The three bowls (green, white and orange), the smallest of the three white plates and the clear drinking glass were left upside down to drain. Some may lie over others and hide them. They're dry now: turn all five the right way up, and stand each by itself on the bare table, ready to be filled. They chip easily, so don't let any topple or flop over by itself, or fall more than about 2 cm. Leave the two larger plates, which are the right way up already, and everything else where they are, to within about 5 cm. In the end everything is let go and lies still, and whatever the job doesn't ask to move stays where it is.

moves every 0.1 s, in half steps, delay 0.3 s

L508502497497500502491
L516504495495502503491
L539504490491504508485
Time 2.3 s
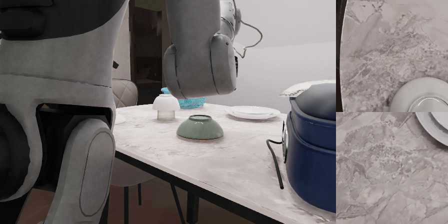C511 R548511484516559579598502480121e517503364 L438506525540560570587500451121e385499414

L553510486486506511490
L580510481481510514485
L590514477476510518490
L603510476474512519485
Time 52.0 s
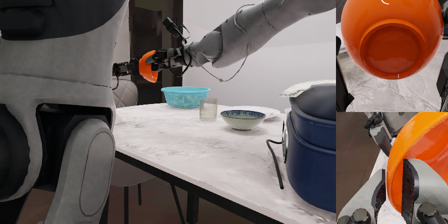C511 R484500474413514548550532580012e576459382 L475503486596481481481501402072e359471462

R519540561485504450490 L460538515513502551505
R522542569485506446490 L465536515515504554507
R522542569484506444490 L466538514514504557505
R519542568484506444490 L466536514514502557507
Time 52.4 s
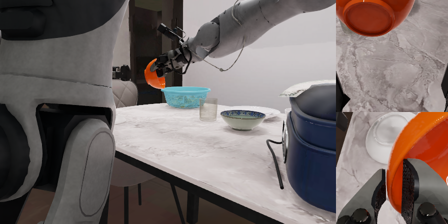C511 R488508482423541549561525575012e575458388 L465512489598509480480501402081e351463461

R518544571486506443490e452504601 L466534514515502554505
R516546570483504442490e437504607 L468536513515504554506
R513544570482506445490 L469536515514504557500
R514544569484506444490 L471534514513504555506
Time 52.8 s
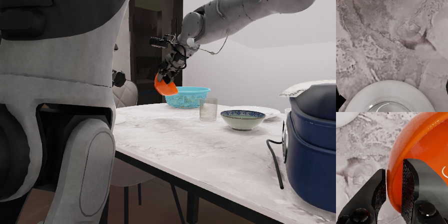C511 R495519496451575545572506569012e570456404 L457521492584551482478502402088e346454463

R515548566484504444490 L473534514515504554505
R509554553485504450490 L473538514515504554500
R506558543486506455490 L477538512514504553500
R501560525489504464490 L482542509512502549500
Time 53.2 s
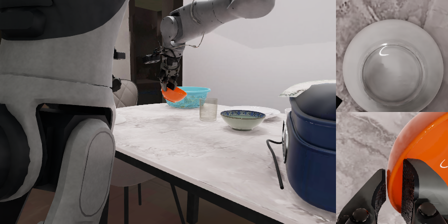C511 R501530509488593535574485566012e555455425 L448530495554583487476501403095e350451467

R497560514492502472490 L485546507510502546500
R496554500493502481490 L492544503508502535500
R495544496494502487490 L498538501507502526500
R496530498496500493490 L500528500503502517500
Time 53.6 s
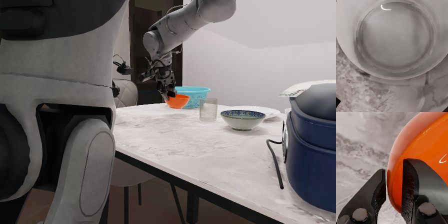C511 R503541517517595527569469565012e535456438 L442539498518598496474501404097e360454474

R498520497 L502518499502500511500
R499508498500500500522 L499508503
R501504497500500500522
R502504499500500500518
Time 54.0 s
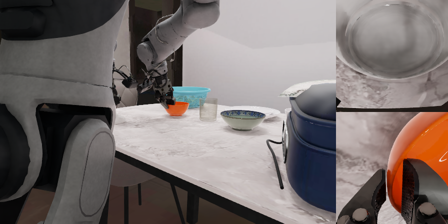C511 R503549517524594523568466566012e525459440 L442546498501600499472500404097e369458478

R500502500
hold
hold
hold
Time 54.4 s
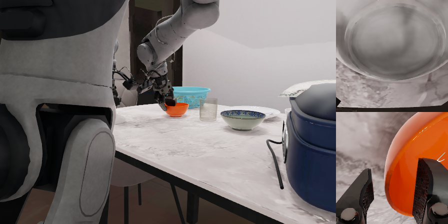C511 R503549517524594524568467566033e525459440 L442546498500600500473499404097e371458478

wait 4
R498490497 L497506499
R496480493 L494510499
R490456492 L493520497
R486440490 L491528496499500498500
R487446494 L494524494
R493462497 L496516493
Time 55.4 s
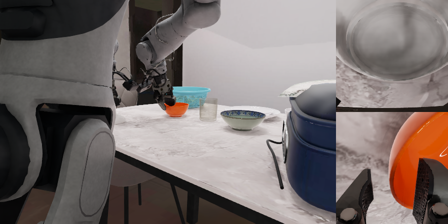C511 R502547516524594523567467566034e526458440 L441547499499600500473500404097e371458478

R499482498 L500508496499502498463e502494503
R500492500 L500504496497502499463e502492503
L498500501500500500474
L500500500500500500479
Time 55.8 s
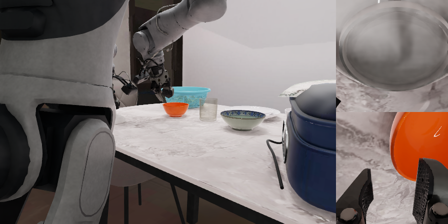C511 R500538514524594523567467566034e530455440 L440551498500600500473500404091e370459477

L501500497500500500479
L501500497500500500479
hold
hold
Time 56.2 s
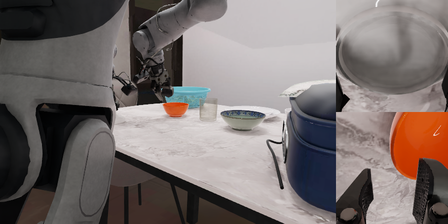C511 R500538514524594523567467566034e531454440 L440551498500600500472500404081e371458478

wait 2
L500494500
L500486500
L501468502
L501452506501500497490
R500494496502500503500e513482502 L510434508500498488490
R501486490503502508500e528476496 L516424507497498480490
R506466482506502517500 L529424508496496467490
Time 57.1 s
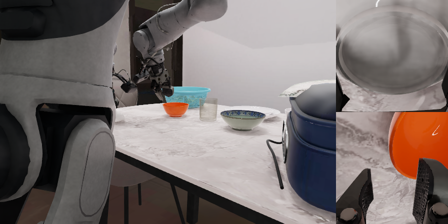C511 R500538514524594523568467566034e531454440 L440548497500600499472499404081e369457478

R504454472509504530500 L539428509497494457490
R505434459512506542500 L546436506494492449490
R509420450513506551500 L553446502493492443490
R511412446515508554506 L554454504492492441490
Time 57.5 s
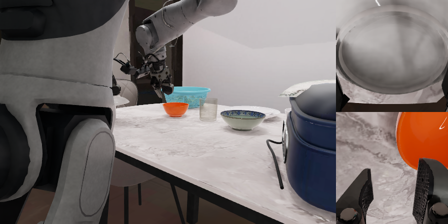C511 R499533511515596526572472564034e540451437 L445533498518598497475502403081e362452476

R513410442516510556506 L555460501490492443490
R510414437514510557505 L556462503490490443490
R513414438513510555500 L556462503490490443490
R511416439513510555500 L557462505492492441490
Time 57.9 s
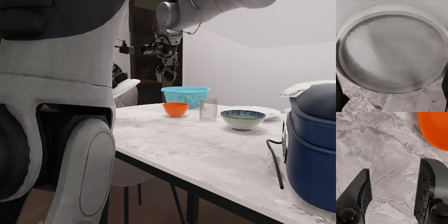C511 R498517501481592535581495559037e562449420 L458522498557582494482506402081e353450470

R511418442515510554500e540510371 L557462505491492440490
R506438454512508549500e525512393 L558464502489492441490
R499454465510508546500 L555466501488492444490
R492474479508508535500 L549470500491492451490
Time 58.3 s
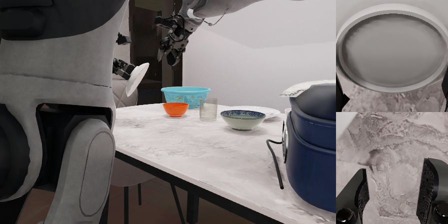C511 R497498489448572546580523555041e575450396 L470513499587549494490506401081e351455467

R491490489504506526500 L542474502494494459490e534556486
R486500497502502515500 L529480501496496472490e528544488
R490508504501500509500 L520486502496496482490
R493506504 L510492501498498489490
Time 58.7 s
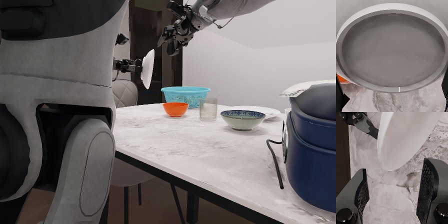C511 R496488483432550554573542554041e578452381 L481505500599512497497502400080e356464465

R498506501 L504496500
hold
hold
L501496502
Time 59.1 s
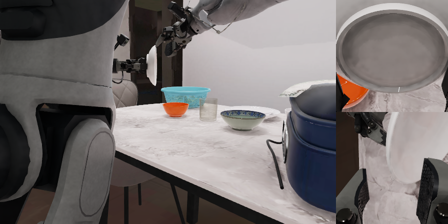C511 R495488483429545554571546554041e578453380 L485503500600501499499500400080e359470463

hold
hold
hold
hold
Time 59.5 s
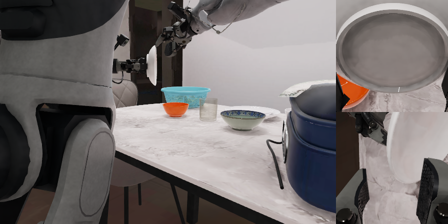C511 R495488483429545554570546554041e578453380 L485503500600500499499500400080e360470463

hold
R495502503
R491506508
R482514516500500500491
R473518521500500500491
R470518521500500500490
R471516518500500500495
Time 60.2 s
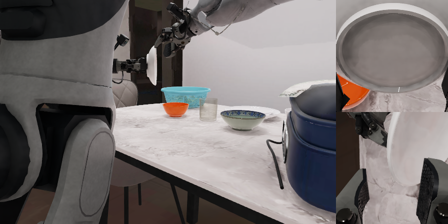C511 R493489484429545554570546554039e578454382 L485503500600500499499500400080e360470463

R481512512
R488506507
R496504505500500500472
R499502503502500499472
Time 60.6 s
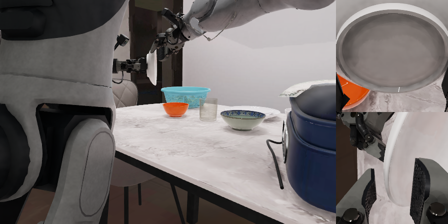C511 R488493488429545554570546554028e576457387 L485503500600500499499500400080e360470463

R501500502502500499484
R503500501499502498491
R503500501499502498491
R503500501502500499491
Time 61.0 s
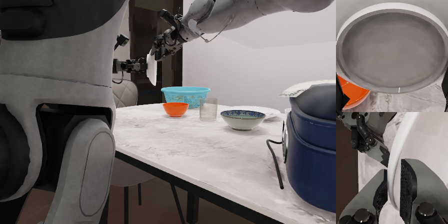C511 R487493489429545554570546555009e575458388 L485503500600500499499500400080e360470463

hold
hold
hold
hold
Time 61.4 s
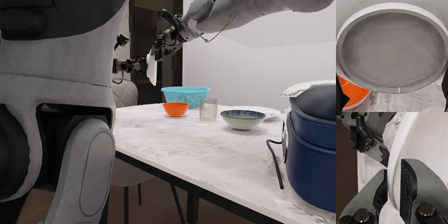C511 R487493489429545554570546554009e575458388 L485503500600500499499500400080e360470463

L499500498500500500523
L499500498500500500523
L500502500501500502518
R496496500 L498506504
